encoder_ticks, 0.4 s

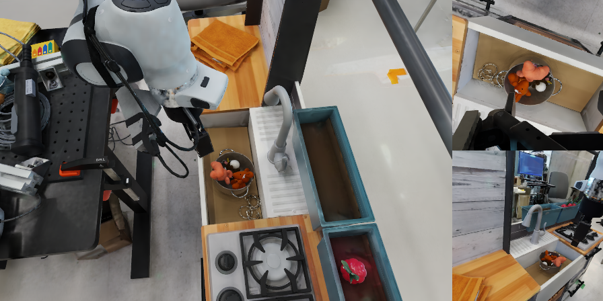R joints 1 36 -5 -130 2 172 -28, 540 -51 134, 10 -5 -99, -38 92 -9, 88. Camera 589 -370 701, 2 45 -89, 100 -6 -1
2058,2454,1992,569,2072,4009,1733,88

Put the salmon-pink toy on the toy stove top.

2030,2524,2013,629,2072,4032,1718,88
